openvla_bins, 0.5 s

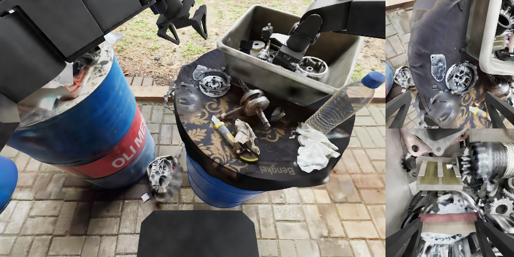R 289 -199 574, -9 45 89, 55 -72 42, 71. L -7 -273 517, 48 37 80, 83 12 -55, 100. Base. Camera 448, 0 -50 -87

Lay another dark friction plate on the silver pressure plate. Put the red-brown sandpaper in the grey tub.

128 128 128 128 127 128 241 128 128 128 128 128 128 143 128 128 128
